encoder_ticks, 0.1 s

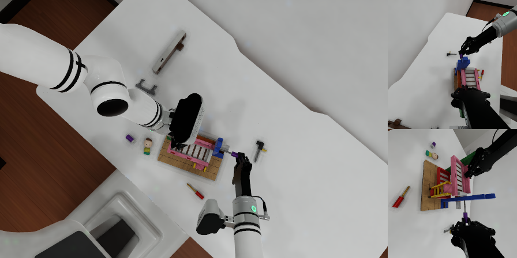R joints 29 86 25 83 -25 -14 -172, 416 -101 129, 61 47 -64, 60 26 76, 13. L joints -91 -83 19 -81 30 -7 41, 360 38 145, 16 -37 -92, -92 -40 0, 7. Camera 319 -14 843, 9 9 -99, 68 -73 0
2378,3028,2329,2995,1765,1893,90,13,1015,1100,2264,1123,2390,1963,2518,7

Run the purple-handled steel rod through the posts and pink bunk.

2379,3032,2326,2999,1766,1891,90,0,1015,1100,2264,1123,2390,1963,2518,0
